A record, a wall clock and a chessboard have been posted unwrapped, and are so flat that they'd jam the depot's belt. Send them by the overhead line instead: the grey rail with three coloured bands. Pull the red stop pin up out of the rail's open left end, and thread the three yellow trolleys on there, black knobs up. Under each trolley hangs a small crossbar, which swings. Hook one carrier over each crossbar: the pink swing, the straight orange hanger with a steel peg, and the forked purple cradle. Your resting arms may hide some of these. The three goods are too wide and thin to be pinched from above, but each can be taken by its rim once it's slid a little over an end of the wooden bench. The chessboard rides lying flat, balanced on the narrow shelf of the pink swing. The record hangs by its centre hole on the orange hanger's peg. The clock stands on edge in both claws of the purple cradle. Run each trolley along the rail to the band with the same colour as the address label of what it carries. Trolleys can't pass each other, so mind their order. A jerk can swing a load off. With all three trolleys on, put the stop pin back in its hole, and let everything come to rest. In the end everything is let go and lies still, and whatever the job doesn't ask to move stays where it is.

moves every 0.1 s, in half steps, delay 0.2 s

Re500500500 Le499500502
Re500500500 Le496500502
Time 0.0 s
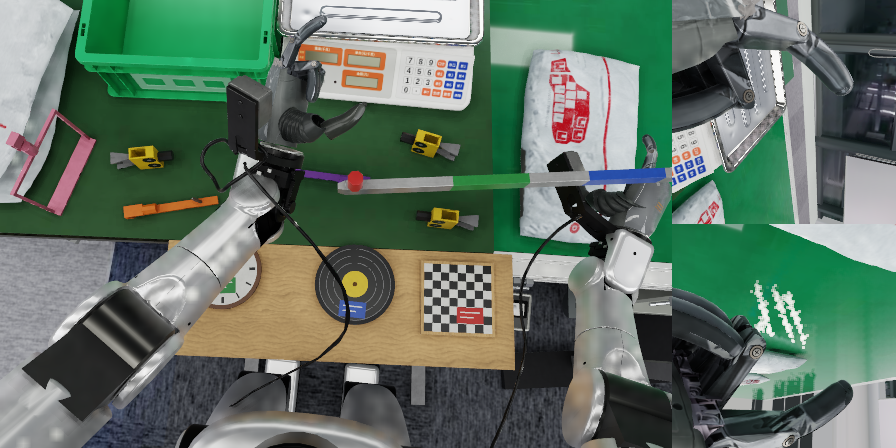C578 R613709319510578562575453547104e582662227 L501649331587463534537501407106e444644249

Re500500500 Le495500504
Re500500500 Le495500504
Re500500500 L497498500e496500502
hold
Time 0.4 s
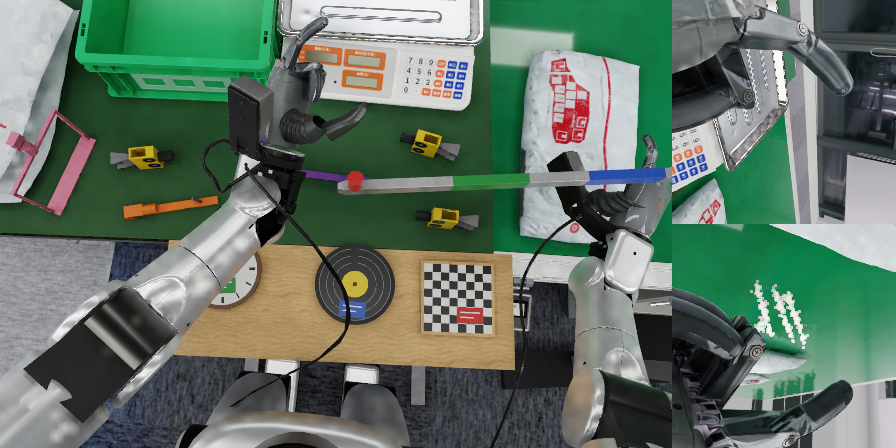C578 R613709319510578562575453547104e582662227 L502649330587464534537501407106e444644249

hold
hold
hold
Re500500500 L500500500500500500479e499500502
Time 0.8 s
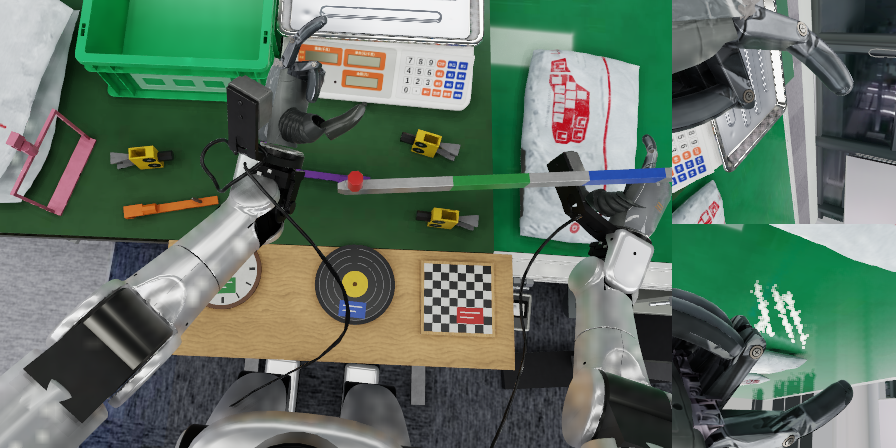C578 R613709319510578562575453547104e582662227 L501649331587463534537501407106e444644249

L500500500500500500479
L499498502500500500492
hold
hold
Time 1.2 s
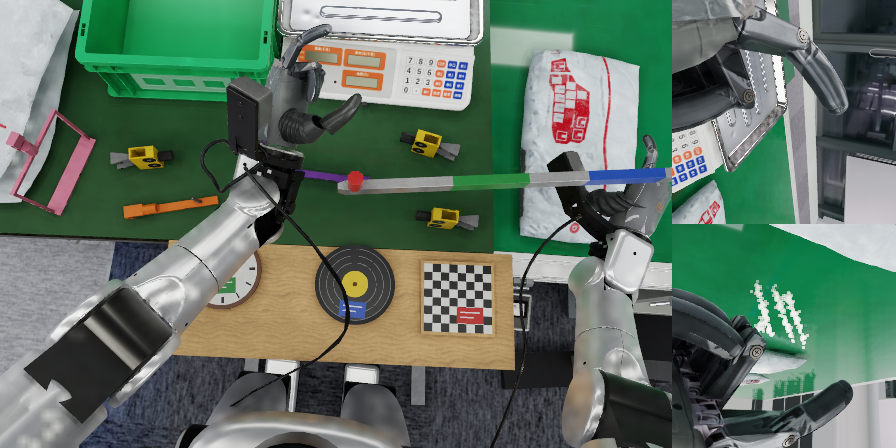C578 R613709319510578562575453547104e582662227 L501649330587463534537501407084e444644249

hold
hold
Re500500500 L500502500500500500477e502498501
L490490486499508502477
Re500500500 L492490484499508502492e454536482
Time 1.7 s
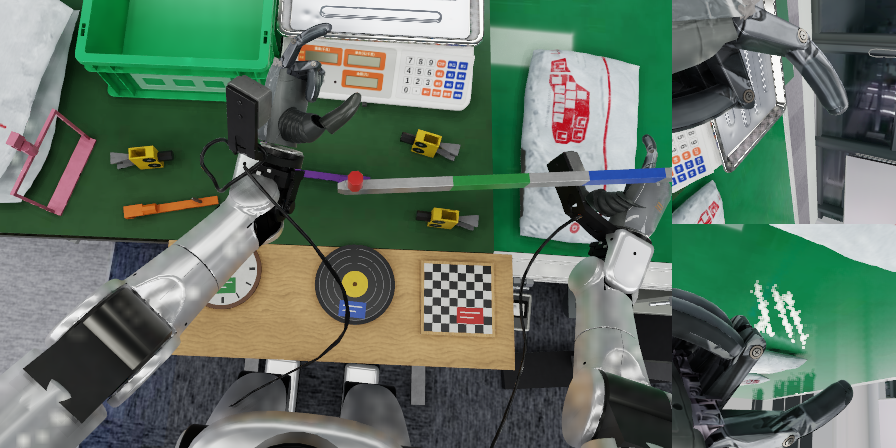C578 R613709319510578562575453547104e582662227 L501649331587463534537501407078e443644249

L483502483499504502500
L478490469494512505500
L470478456494518505500
L460482447497520508500
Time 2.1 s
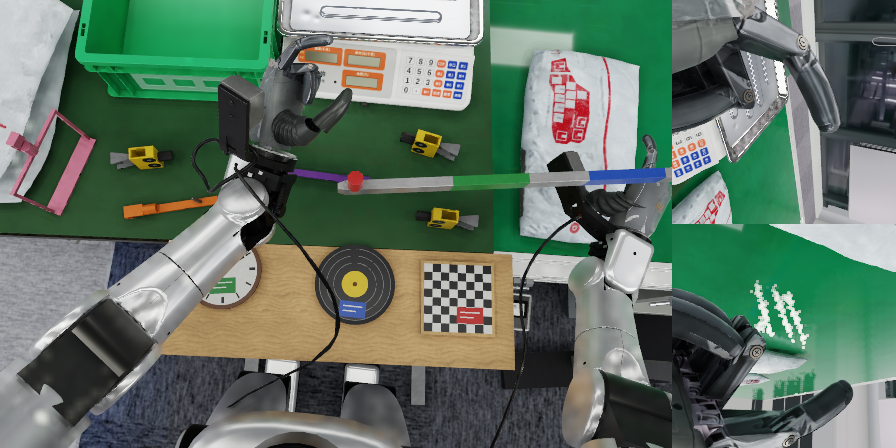C578 R613709319510578562575453547104e582662227 L500646327589465529531500405060e435650246

L464484440497524510500
L473488451500520510500
L479496458505524511500
L486496451507530510500
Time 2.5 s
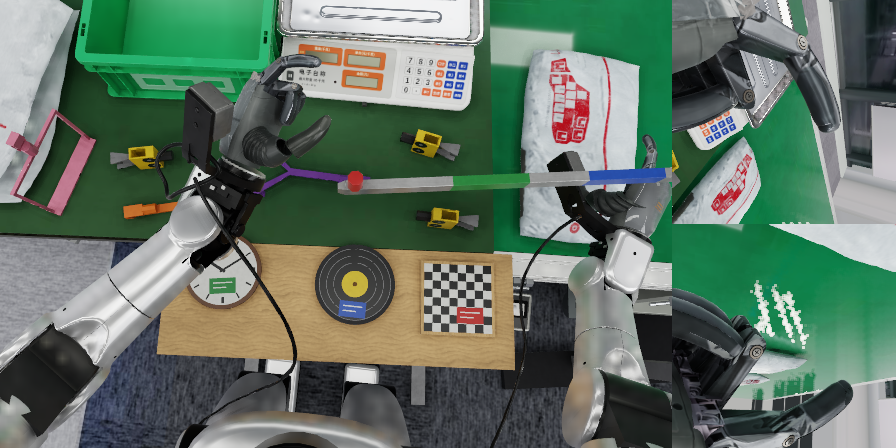C578 R613709319510578562575453547104e582662227 L495641317594470516516499401060e419656241

L485502460506532509500
L489506470503534507500
L486506475500534507500
L485506477498530506500
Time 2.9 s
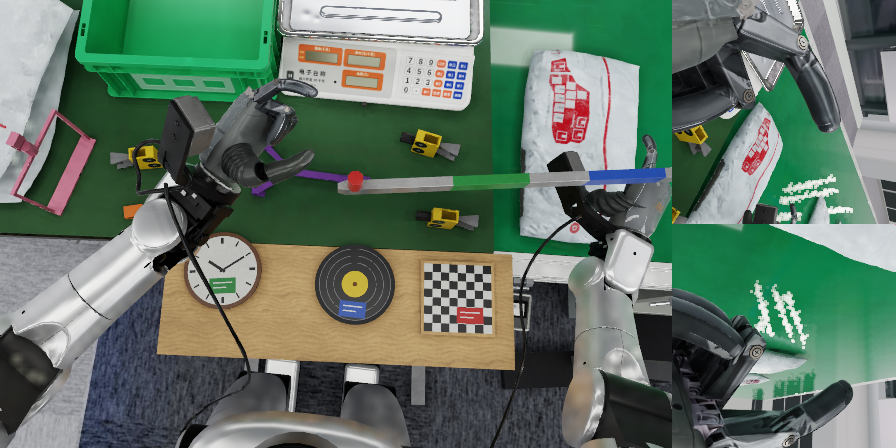C578 R613709319510578562575453547104e582662227 L493640307597475493494503400060e408655241

L486506485499520504500
L491506489499514504500
L492504487500512503500
L495504487500510503500
